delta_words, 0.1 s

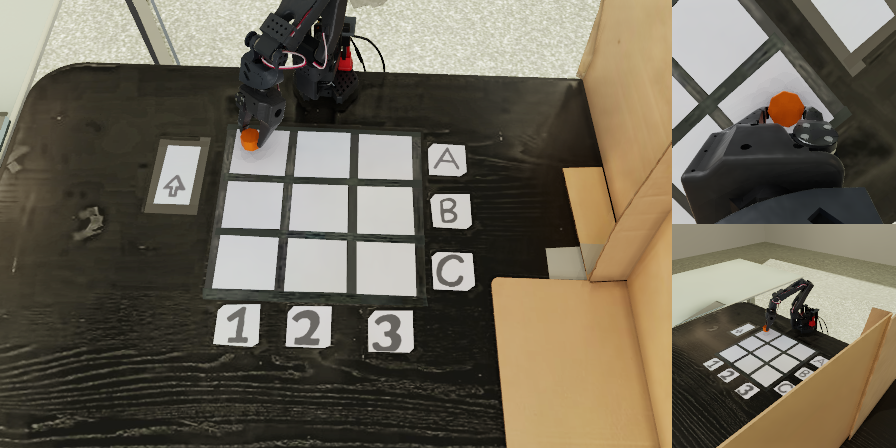R -106 759 630, -17 96 -21, -73 2 68, 29. Camera 795, 3 85 53, 100 -3 0

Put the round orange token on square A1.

R right 6 down 8 near 2 ccw 2 close 12
